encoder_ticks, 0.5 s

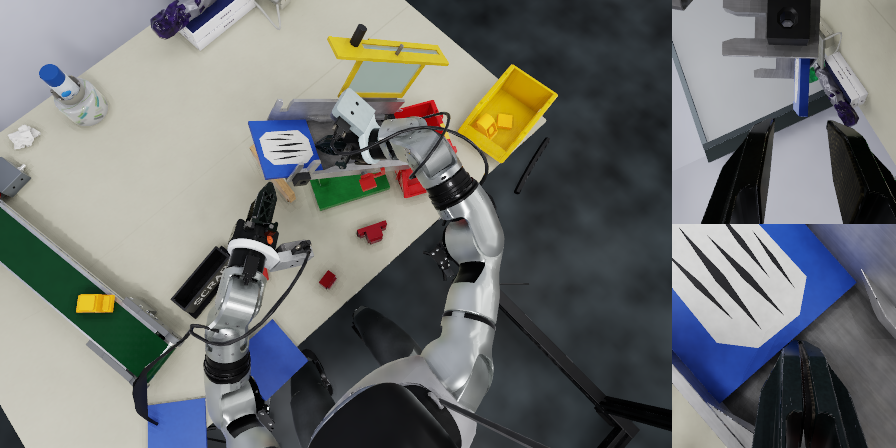R joints -61 -66 19 28 58 56 40, 403 -202 177, 68 54 -50, 49 -84 -24, 0. L joints -58 13 -21 -7 67 -19 -50, 368 -74 227, 68 -69 -23, 14 43 -89, 29. Camera 136 -33 823, 21 -16 -96, -60 -80 0
1350,1295,2268,2365,2705,2685,2503,0,1385,2201,1807,1965,2814,1828,1479,29

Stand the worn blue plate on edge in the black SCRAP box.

1350,1295,2268,2365,2705,2685,2503,0,1296,2130,1765,2189,2881,1844,1604,19
